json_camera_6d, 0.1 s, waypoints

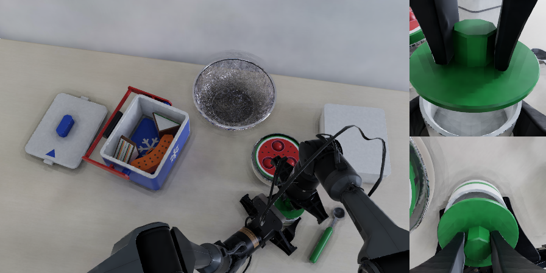R 192 144 916, -6 51 86, 53 75 -41, 23. L 190 175 975, 71 -38 59, 65 68 -34, 70. Camera 963, 0 -46 -89
{"right": {"position": [0.192, 0.144, 0.916], "rotation": [0.849, -0.429, 0.308, 0.525, 0.748, -0.405], "gripper": 0.023}, "left": {"position": [0.190, 0.175, 0.975], "rotation": [0.275, -0.623, -0.732, 0.648, 0.683, -0.338], "gripper": 0.070}}

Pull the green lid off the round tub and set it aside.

{"right": {"position": [0.191, 0.140, 0.914], "rotation": [0.847, -0.442, 0.297, 0.530, 0.755, -0.387], "gripper": 0.017}, "left": {"position": [0.190, 0.175, 0.976], "rotation": [0.275, -0.632, -0.724, 0.647, 0.679, -0.347], "gripper": 0.064}}
